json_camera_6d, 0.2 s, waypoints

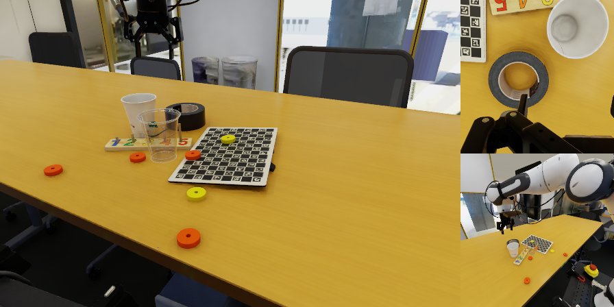R -201 -253 826, -4 91 41, -99 -10 11, 88. Camera 332, -1 -90 -44
{"arm": {"position": [-0.201, -0.253, 0.826], "rotation": [-0.141, 0.402, -0.905, -0.989, -0.095, 0.112], "gripper": 0.088}}

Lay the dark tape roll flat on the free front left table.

{"arm": {"position": [-0.187, -0.203, 0.872], "rotation": [-0.127, 0.437, -0.891, -0.992, -0.054, 0.114], "gripper": 0.088}}
